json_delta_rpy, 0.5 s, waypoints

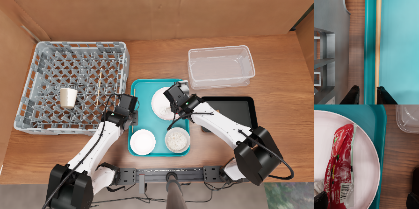R 327 -78 110, 48 -10 -87, 7 -99 15, 67. L 265 182 93, 34 5 -94, -3 -100 -7, 18. Camera 38 30 914, 32 2 -95, -3 -100 -3

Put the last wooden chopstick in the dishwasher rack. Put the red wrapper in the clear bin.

{"right": {"position": {"x": 2.8, "y": 11.0, "z": -8.3}, "rotation": {"roll": -1.0, "pitch": -0.7, "yaw": -1.3}}, "left": {"position": {"x": 0.1, "y": 0.9, "z": -16.3}, "rotation": {"roll": 0.1, "pitch": 0.0, "yaw": 0.2}, "grip": 0.20}}
